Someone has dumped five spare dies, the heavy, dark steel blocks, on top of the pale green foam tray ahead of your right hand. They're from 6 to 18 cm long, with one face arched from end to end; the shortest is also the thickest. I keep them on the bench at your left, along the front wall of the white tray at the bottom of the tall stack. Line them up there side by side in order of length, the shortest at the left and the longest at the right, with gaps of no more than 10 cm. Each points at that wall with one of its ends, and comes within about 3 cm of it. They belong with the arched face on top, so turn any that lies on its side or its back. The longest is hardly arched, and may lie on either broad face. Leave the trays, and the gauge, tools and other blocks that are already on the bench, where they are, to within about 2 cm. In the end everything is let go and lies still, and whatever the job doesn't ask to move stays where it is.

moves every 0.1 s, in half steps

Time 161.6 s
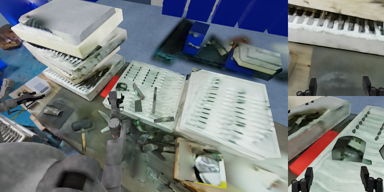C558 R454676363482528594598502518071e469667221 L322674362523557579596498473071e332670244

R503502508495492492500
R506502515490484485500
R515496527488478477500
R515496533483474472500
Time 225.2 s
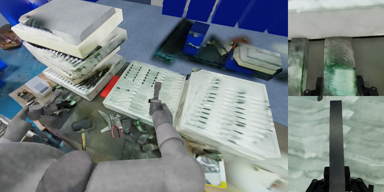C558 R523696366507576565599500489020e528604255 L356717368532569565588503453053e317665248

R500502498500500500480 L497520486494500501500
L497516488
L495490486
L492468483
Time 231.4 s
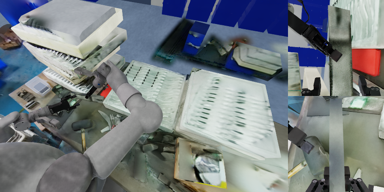C558 R409668354435574486518534592020e501610300 L397664345574525563498593464059e294649246

R495502490
R497502488
R497502488
R495502488
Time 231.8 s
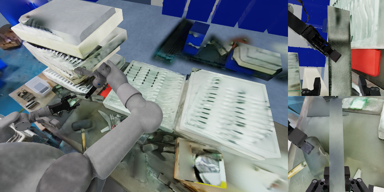C558 R409668354434574486518534592020e501610300 L397664344574525563498593464059e294649246

R495502490
R497502492
R497502494
hold
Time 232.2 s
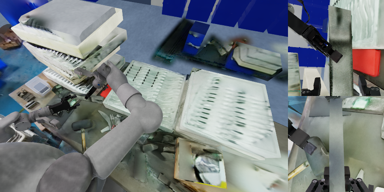C558 R409668353434574484518535592020e501610300 L397664344574525563498593464059e294649246

hold
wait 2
L511508509502500502500
L524516518502502504500
L517510512
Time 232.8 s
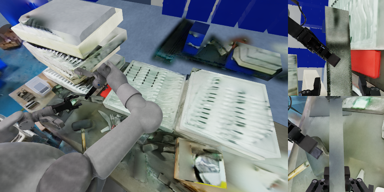C558 R409668353434574484518536592020e501610300 L400666346574526562497594465059e296651248

L515504512
L518508516
L518506516
L513506513
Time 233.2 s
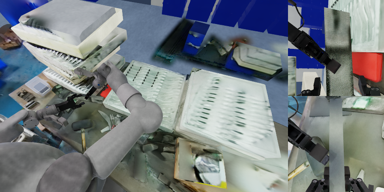C558 R409668353434574484518536592020e501610300 L403667349574526562496594465059e299654251

L509504509502500502500
L509504509
L509502509
L507502507
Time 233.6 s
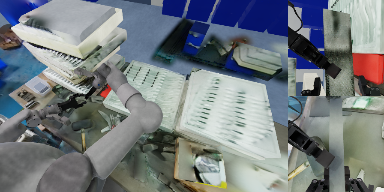C558 R409668353434574484518536592020e501610300 L405668350574526562496594466059e301655253

L507504509
L507504509
L503502506500498500460
L500500502500498500460
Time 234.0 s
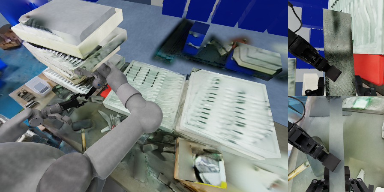C558 R409668353434574484518536592020e501610300 L406669352574526563496594466041e303656254

L500500500498500500460
L500498500500500500466
L500498500500500500466
L500498500500500500466
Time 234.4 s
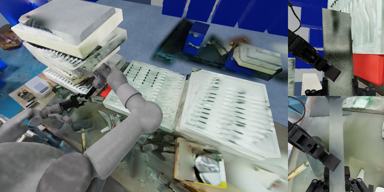C558 R409668353434574484518536592020e501610300 L406669352574526562496594466035e303656254

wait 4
R500500500500500500520
R500500500500500500520
R502504500500500498516 L500496502
R508514501 L503480506504500496490
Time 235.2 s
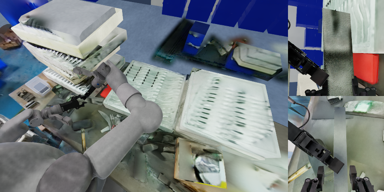C558 R408666353433573484517536592039e501610300 L406671351573529562494593464035e302656254

R508512501 L503480506506500495490
R506508501 L502482504
R504506502 L500490502
R502504502 L500494502
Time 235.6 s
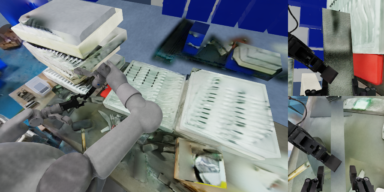C558 R408667353434573484518536592039e501610300 L406669351574526562495594466035e302656254

hold
hold
hold
R512486503
R525472505
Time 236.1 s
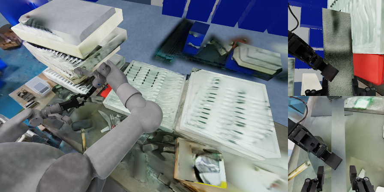C558 R410666353434573483517536592039e502609300 L406669352574526562496594466035e302656254

R543454512
R554444515
R570452499502502500513 L487496489498498500490
R582464479502502500513 L474494479
